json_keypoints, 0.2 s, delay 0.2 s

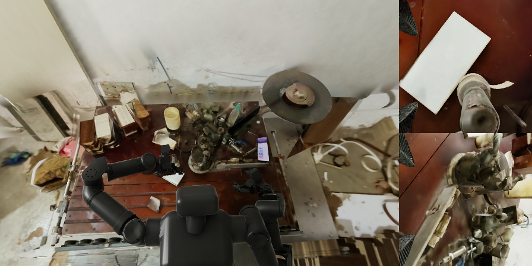R 328 -250 111, 64 46 -61, 58 -82 -1, 95. L 362 145 50, 8 0 -100, 9 -100 1, 94. Camera -121 -8 1339, 52 -2 -85, -4 -100 0
{"right": {"points": [251.4, -304.5, 184.9, 295.5, -202.7, 111.5, 361.5, -296.4, 110.8]}, "left": {"points": [353.0, 145.3, 169.4, 367.5, 88.5, 50.2, 357.2, 202.0, 49.4]}}

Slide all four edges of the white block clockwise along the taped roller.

{"right": {"points": [251.6, -304.7, 184.9, 295.6, -203.0, 111.5, 361.7, -296.6, 110.9]}, "left": {"points": [359.9, 160.0, 172.8, 357.7, 102.5, 52.9, 382.3, 214.4, 53.5]}}
